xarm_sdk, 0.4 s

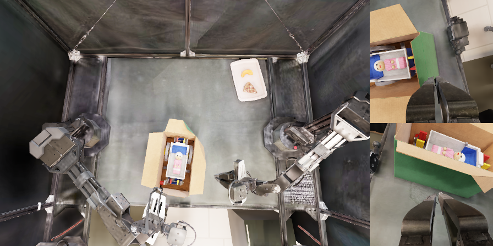R -177 -122 166, 9 81 -59, 95 10 29, 0. L -276 66 231, 13 -32 -94, -95 25 -21, 0. Camera -144 -1 987, 21 1 -98, 2 -100 -1
right.set_servo_cartesian([-177.3, -122.5, 165.8, 154.0, -49.3, 116.4])
right.set_gripper_position(0)
left.set_servo_cartesian([-275.5, 65.6, 230.9, -167.3, -15.8, -108.2])
left.set_gripper_position(0)

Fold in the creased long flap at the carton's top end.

right.set_servo_cartesian([-161.0, -86.6, 155.1, 157.9, -51.6, 113.8])
left.set_servo_cartesian([-275.5, 65.7, 230.9, -167.4, -15.8, -108.1])
